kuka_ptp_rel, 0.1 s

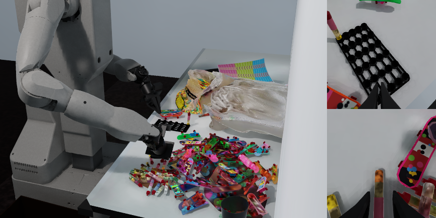R joints -29 -58 57 81 -17 2 57, 517 -289 16, 2 64 -77, 100 -2 1, 29. L joints -22 20 -24 -119 2 40 8, 387 29 58, 62 -46 -63, -60 -80 0, 4. Camera 975 -1714 903, -28 87 -41, 95 31 0

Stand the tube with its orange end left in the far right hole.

R: PTP_REL {A1 0.01, A2 0.06, A3 0.03, A4 -0.14, A5 0.03, A6 0.13, A7 -0.02}
R: GRIP(29.3)
L: GRIP(3.4)
